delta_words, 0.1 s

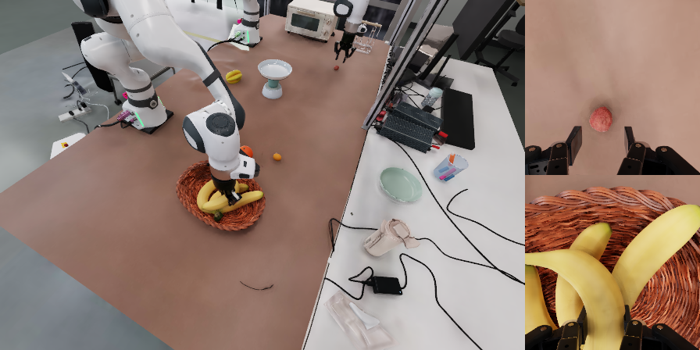R -85 698 390, 0 100 0, 68 0 -73, 38. L 564 695 1471, 0 100 0, 78 0 -62, 50. Camera 768, 5 81 58, 100 -6 0

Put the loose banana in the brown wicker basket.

R left 1 up 10 tipaway 0 close 18 L tipaway 0
